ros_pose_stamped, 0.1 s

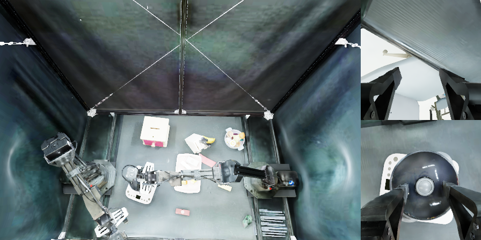R -23 210 128, 9 56 -83, 99 -14 1, 49. L -245 279 132, -28 -21 -94, 61 -80 0, 55. Camera -203 10 1244, 43 -1 -90, 1 -100 1
right_pose: {position: {x: -0.0231, y: 0.2100, z: 0.1277}, orientation: {x: -0.721, y: -0.627, z: -0.226, w: 0.191}}
right_gripper: {position: 0.0487}
left_pose: {position: {x: -0.2454, y: 0.2788, z: 0.1323}, orientation: {x: 0.933, y: 0.315, z: -0.167, w: 0.054}}
left_gripper: {position: 0.0546}

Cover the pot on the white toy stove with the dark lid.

right_pose: {position: {x: -0.0240, y: 0.1973, z: 0.1677}, orientation: {x: -0.721, y: -0.627, z: -0.226, w: 0.191}}
right_gripper: {position: 0.0489}
left_pose: {position: {x: -0.2454, y: 0.2788, z: 0.1323}, orientation: {x: 0.932, y: 0.316, z: -0.168, w: 0.053}}
left_gripper: {position: 0.0553}
